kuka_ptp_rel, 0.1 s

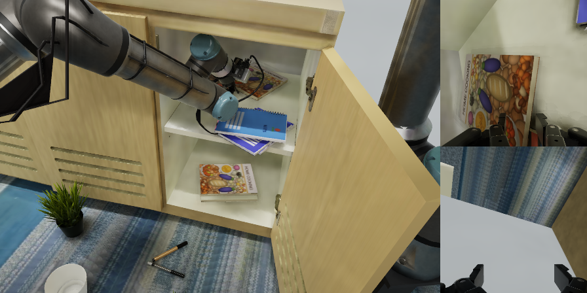R joints 15 -99 91 -91 -64 -71, 364 -852 870, 47 -2 -88, 2 100 -1, 88. L joints 32 -29 66 -172 -77 258, 666 -219 477, 56 -47 -68, -52 44 -73, 41. Camera -326 -4 1006, 77 -13 -63, -11 -99 6

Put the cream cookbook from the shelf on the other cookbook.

L: PTP_REL {A1 -0.01, A2 0.10, A3 -0.02, A4 -0.08, A5 0.01, A6 -0.01}
L: GRIP(40.1)
